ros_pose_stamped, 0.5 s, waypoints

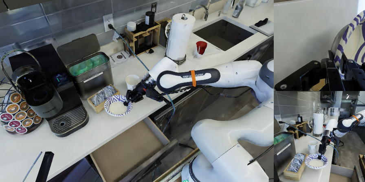R 480 104 264, 9 75 -66, 8 65 75, 14. Camera 5 335 1021, 54 -34 -77, -53 -85 0
pose: {position: {x: 0.4805, y: 0.1039, z: 0.2644}, orientation: {x: 0.054, y: 0.909, z: 0.413, w: 0.028}}
gripper: {position: 0.0144}

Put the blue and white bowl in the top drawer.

pose: {position: {x: 0.3223, y: 0.2113, z: 0.2659}, orientation: {x: -0.040, y: 0.922, z: 0.385, w: -0.015}}
gripper: {position: 0.0141}
